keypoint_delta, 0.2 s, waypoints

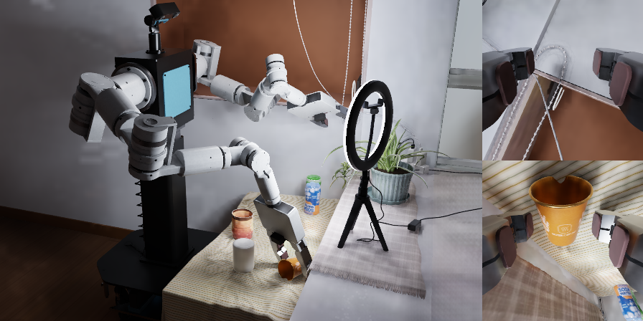R 181 906 1468, 29 92 26, -64 -1 77, 101. L 404 571 2058, 62 44 65, -79 36 50, 102. Camera 943, 0 34 94, 100 0 0

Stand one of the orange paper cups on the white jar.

R499508499502500497497500505 L500500500504498498497502502
